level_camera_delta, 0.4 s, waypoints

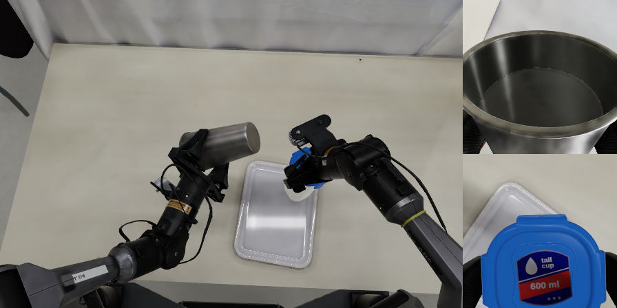R 168 713 230, -15 96 25, 89 2 46, 91. L -37 667 254, 39 14 91, -49 -81 34, 78. Camera 912, 0 94 34, 100 0 0

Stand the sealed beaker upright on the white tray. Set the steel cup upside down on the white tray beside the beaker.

R469507501503493500479 L500491478488497472482
